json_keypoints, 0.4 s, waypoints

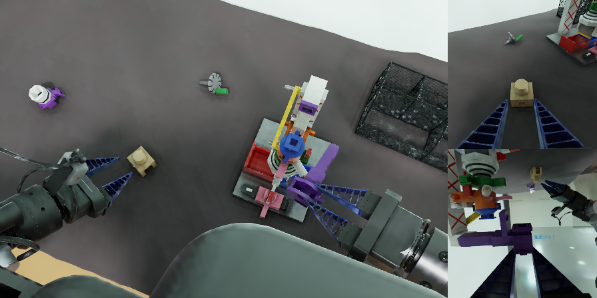R 305 -53 235, 24 94 -24, -97 25 1, 26. L 273 297 64, 81 -41 -43, -45 -89 0, 41. Camera 114 21 892, 30 12 -95, 36 -93 0
{"right": {"points": [276.4, -166.3, 263.8, 327.1, -59.1, 234.4, 282.6, -47.7, 235.1]}, "left": {"points": [175.7, 346.1, 114.6, 258.9, 269.9, 63.5, 286.4, 324.3, 63.5]}}

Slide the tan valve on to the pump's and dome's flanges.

{"right": {"points": [318.5, -133.0, 263.8, 341.1, -14.6, 250.9, 306.7, -13.1, 250.6]}, "left": {"points": [176.0, 346.0, 115.2, 259.2, 270.1, 64.1, 286.5, 323.9, 64.1]}}
